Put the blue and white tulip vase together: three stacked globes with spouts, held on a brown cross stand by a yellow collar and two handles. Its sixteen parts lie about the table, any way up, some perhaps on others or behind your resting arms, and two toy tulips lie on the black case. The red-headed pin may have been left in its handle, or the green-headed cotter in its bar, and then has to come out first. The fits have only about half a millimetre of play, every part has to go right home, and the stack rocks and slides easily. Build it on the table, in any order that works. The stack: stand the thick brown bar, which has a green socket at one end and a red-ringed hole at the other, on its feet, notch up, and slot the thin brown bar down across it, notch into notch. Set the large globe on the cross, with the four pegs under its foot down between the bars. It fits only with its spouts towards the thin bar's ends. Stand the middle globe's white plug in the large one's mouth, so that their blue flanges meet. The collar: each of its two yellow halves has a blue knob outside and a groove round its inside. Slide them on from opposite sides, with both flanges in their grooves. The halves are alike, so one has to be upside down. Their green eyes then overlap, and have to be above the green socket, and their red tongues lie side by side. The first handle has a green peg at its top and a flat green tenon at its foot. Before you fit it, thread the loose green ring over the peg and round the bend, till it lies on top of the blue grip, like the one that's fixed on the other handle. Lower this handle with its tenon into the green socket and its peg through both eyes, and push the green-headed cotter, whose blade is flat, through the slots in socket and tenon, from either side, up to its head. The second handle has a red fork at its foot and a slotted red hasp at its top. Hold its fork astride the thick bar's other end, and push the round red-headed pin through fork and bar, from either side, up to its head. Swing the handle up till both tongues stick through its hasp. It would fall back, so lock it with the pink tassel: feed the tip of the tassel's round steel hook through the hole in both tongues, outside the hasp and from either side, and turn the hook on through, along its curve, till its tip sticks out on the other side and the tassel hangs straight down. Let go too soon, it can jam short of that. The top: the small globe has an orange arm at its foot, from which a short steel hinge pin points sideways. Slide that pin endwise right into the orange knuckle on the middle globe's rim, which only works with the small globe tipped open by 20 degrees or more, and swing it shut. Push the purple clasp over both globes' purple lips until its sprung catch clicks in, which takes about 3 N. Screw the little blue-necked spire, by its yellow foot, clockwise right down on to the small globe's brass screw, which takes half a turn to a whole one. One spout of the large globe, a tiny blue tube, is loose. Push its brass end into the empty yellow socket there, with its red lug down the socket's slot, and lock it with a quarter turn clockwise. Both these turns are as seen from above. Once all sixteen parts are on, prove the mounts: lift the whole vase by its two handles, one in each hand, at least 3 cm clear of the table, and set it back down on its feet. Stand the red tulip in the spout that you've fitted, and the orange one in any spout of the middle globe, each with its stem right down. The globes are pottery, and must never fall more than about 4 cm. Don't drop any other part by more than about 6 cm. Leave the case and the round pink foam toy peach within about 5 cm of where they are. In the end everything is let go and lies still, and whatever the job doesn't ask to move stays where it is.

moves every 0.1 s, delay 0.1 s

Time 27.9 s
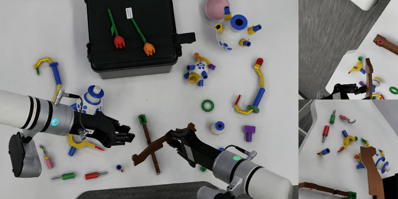C574 R513705286437562546472426561022e608641217 L491691286577564495457557570021e416634239

R497497499 L506497503493495497500
R499498501 L503498502496497498500
R499498501
R500498501
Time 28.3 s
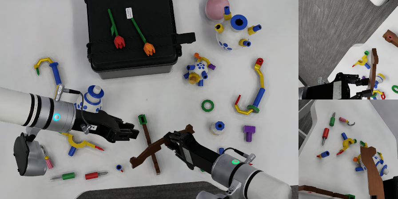C574 R512705285436561547472425560022e608641216 L493690287580560494456564563021e417634240

R500498501
R500498501
R500498501
R500498501
R499498501
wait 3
L503506496
L506512492
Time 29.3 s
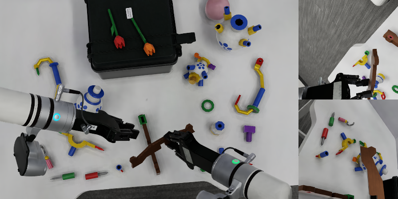C574 R512704285436561547472425560022e608641216 L494691287580560494456564562021e418634240

L509518488
L511520488
L513520489
L514518491
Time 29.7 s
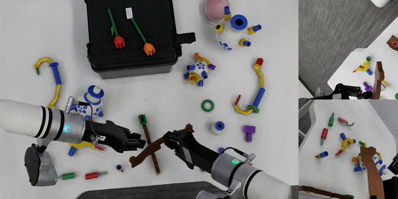C574 R512704285436561547473425560022e608641216 L498697282580560494456565562021e420638237

L514514494
L513512497
L510509499
L508507499
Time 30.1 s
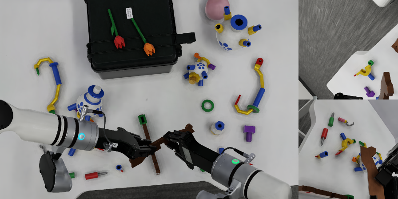C574 R512704285436561547473425560022e608641216 L503703280580560494456565562021e423641235

L505504500
L502502501
L500501501500500500479
L500500501500500500479
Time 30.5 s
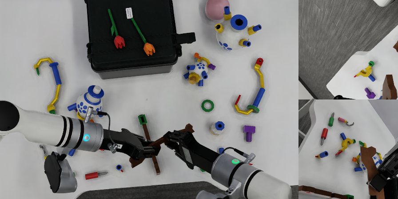C574 R512704285436561547473425560022e608641216 L504704280580560494456565562016e424641236

L501499501500500500489
L501499501500500500494
L501499501500500500494
L500499501500500500494
L500500501
hold
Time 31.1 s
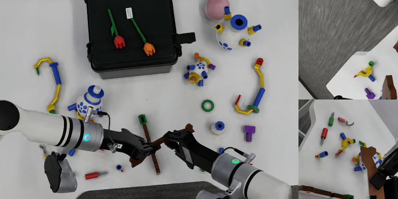C574 R512704285436561547473425560022e608641216 L504704280580560494456565562007e425641236

hold
hold
R500500500500500501514
R500500500500500501512
R500500500500500500509
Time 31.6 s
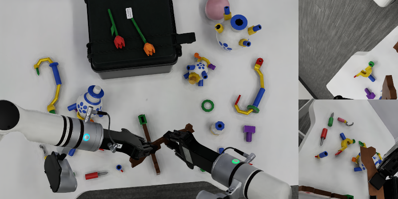C574 R512704285436560547473425560023e608641216 L504704280580560494456565561007e425641236

R502503499
R505499497
R508496495
R513494492
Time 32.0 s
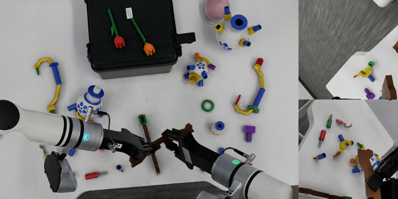C574 R512702285435559547473424559032e608641215 L504705280580560494456565561007e425641236

R515494491
R516493490
R516492490
R512498497504502499500 L499504501505502500494
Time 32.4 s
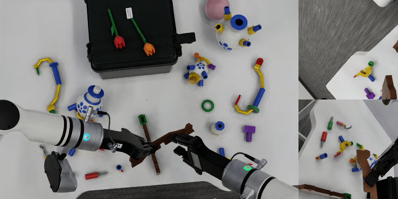C574 R516698281435559547473424559032e612638211 L504704280580560494456565562007e425641236

R509505504509503498500 L497508503509503501494
R506510508514504497500 L495515503512503503494
R505510511518505497500 L494518503515505503494
R505514514522506496500 L492523504519507504494
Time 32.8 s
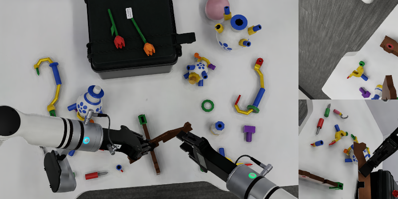C574 R519699284438552559473415545032e608639202 L503708282578563500458553573007e424642233

R506515517525505495500 L491526506521507505494
R506518521524500494500 L492527506520507506494
R505519524523495493500 L492526505520507507494
R504518526515488494500 L493525504518507507494
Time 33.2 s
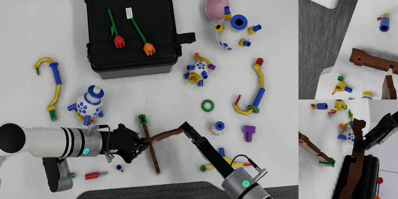C574 R522704291443534575468407518032e595645193 L500717285573567509462529588007e425645228

R500517524507483496500 L493524503515506506494
R504512524503483496500 L495523503511505505494
R507512520499485497500 L496523502508503504494
R505508514498488498500 L499520500504502502494
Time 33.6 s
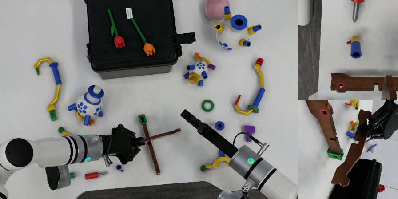C574 R523711300431527567463407499032e596648213 L497726287568571519470504595007e427647224

R506506512498491498500 L500518498
R503504507499495499500 L501509499
R503502504 L501502500
R502502501
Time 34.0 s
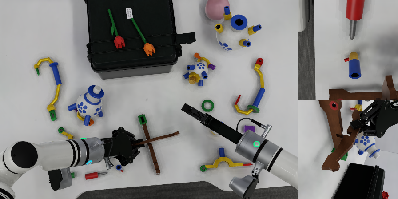C574 R523713305423529557462408496032e598646227 L496733287567572520472500596007e430648225

R501501500
R502501500
R502502501
R503503501
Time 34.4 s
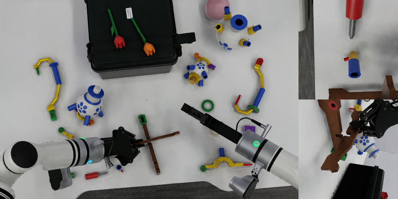C574 R523713305423529556462408496032e598646228 L496733287567571520471500596007e430648225

R502502500
R502501500
R502502500
R503503500
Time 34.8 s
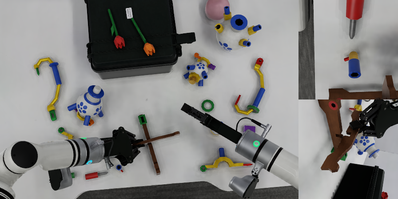C574 R523713305423529556462408496032e598646228 L496733287567571520471500596007e430648225

R503502500
R502502501
R502502501
R503502501
R502502500
R502502500
R502502500 L501501500500500498494
R502502500 L501501500501500496494
R502502500 L501502501500499497494
R502502501 L501503500
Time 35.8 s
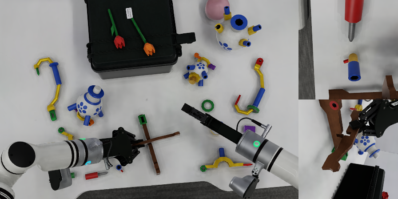C574 R523713305423529556462408496032e598646228 L496733287569569521472500596007e431648225

R502501501 L501504500
L501504501
L501504501
L501504501
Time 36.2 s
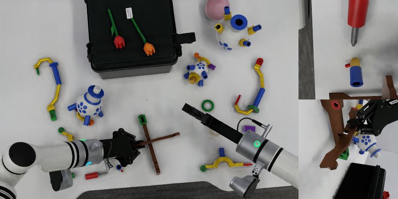C574 R524713305423530557462408496032e598646228 L497735287569569520472500596007e432648226

L500502501e497498504
Le496498503
L499500502
hold
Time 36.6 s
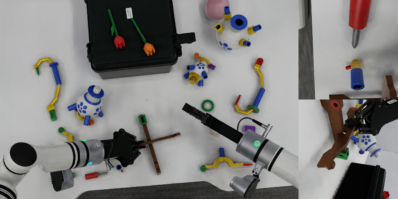C574 R524713305423530557462408496032e598646228 L497736287569569520472500596007e432648227

hold
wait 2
L500502501
L500505500
L500506500
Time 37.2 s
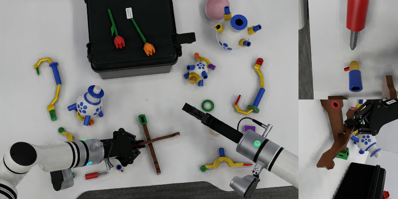C574 R524713305423530557462408496032e598646228 L497736287569569521471500596007e432648228

L501506501
L501507500500499500494
L501507500
L501504500
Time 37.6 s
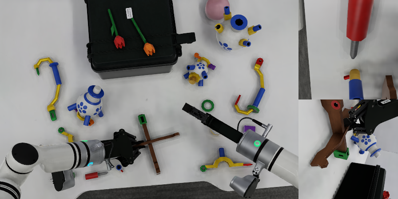C574 R524713305423530557462408496032e598646228 L497739287569569521471500596007e434648229

hold
L499501499
L499501499
L499502499
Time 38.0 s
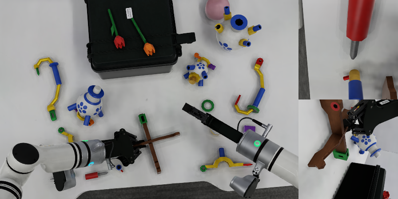C574 R524713305423530557462408496032e598646228 L497739288569569522470500596007e435648229

L499502499
L499501499
L499501498
L499502498
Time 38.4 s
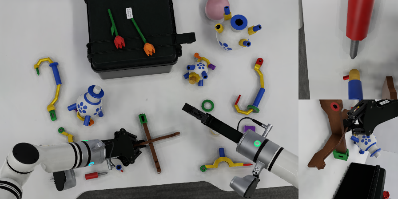C574 R524713305423530557462408496032e598646228 L497739288569569522470500596007e435648230

L499502498
L499501498
L499501499
L498502499
